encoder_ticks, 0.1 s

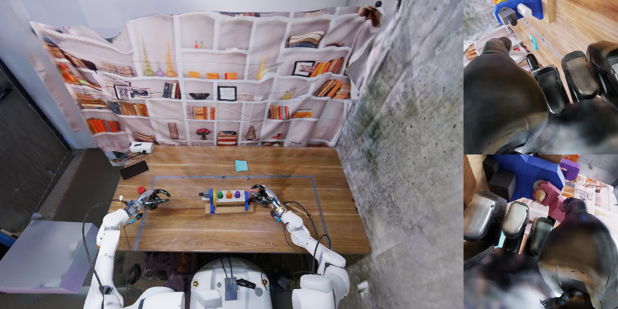R joints -26 -44 -68 -61 70 39 20, 588 -111 131, 19 88 44, -92 0 40, 18, tips 44 -153 236, 45 -179 235, 36 -146 143, 59 -145 137, 72 -151 119. L joints 60 50 -8 -84 -31 3 -45, 523 336 187, -2 -98 -21, 82 10 -56, 29, tips -44 154 224, -43 193 222, -21 159 126, 2 160 127, 18 171 111. Camera -65 37 1289, 62 -3 -78, -2 -100 2
1753,1542,1280,1358,2841,2494,2279,18,44,-153,236,45,-179,235,36,-146,143,59,-145,137,72,-151,119,2734,2621,1961,1097,1699,2083,1535,29,-44,154,224,-43,193,222,-21,159,126,2,160,127,18,171,111

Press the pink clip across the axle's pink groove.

1746,1541,1279,1358,2842,2490,2279,0,44,-153,236,45,-179,235,36,-146,143,59,-145,137,72,-151,119,2734,2621,1961,1097,1699,2083,1535,30,-44,154,224,-43,193,222,-21,159,126,2,160,127,18,171,111
